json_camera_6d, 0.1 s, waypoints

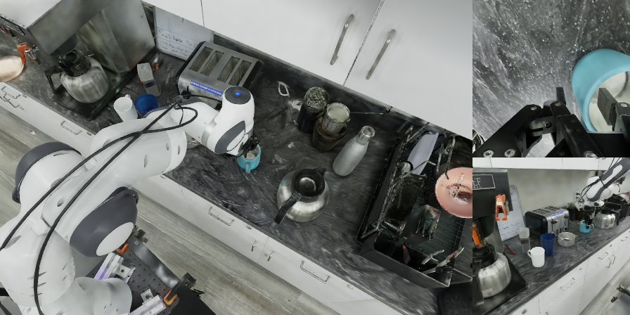R 9 -5 1072, 1 44 90, 94 -30 14, 40. Camera 1021, 0 -45 -89
{"arm": {"position": [0.009, -0.005, 1.072], "rotation": [-0.333, -0.843, 0.422, 0.943, -0.302, 0.140], "gripper": 0.040}}

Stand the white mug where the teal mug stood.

{"arm": {"position": [0.005, -0.019, 1.045], "rotation": [-0.328, -0.843, 0.427, 0.945, -0.298, 0.137], "gripper": 0.040}}
